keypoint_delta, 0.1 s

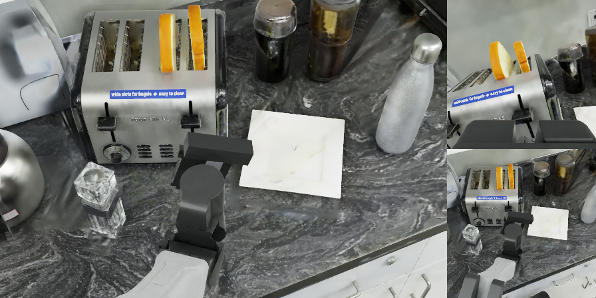R -61 762 587, -8 3 100, 95 30 6, 1. Camera 905, -1 79 61, 100 1 0

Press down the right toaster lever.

R495476499516501502509491500
